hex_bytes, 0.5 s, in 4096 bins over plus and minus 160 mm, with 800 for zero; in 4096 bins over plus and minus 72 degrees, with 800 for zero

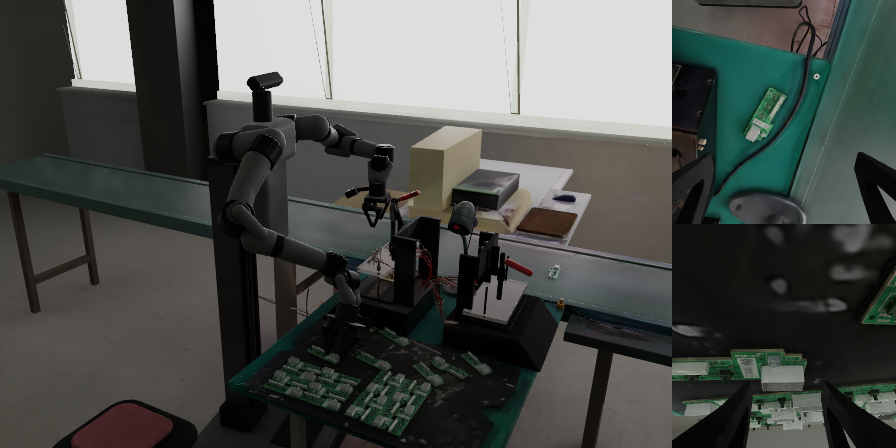R -2 834 1313, -28 88 -37, 79 0 -61, 44. L 138 678 1900, -1 100 -3, 32 3 95, 89. Camera 864, 0 34 94, 100 0 0

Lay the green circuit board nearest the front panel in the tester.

80A80080F8097FA804C9D80080080080080080001B
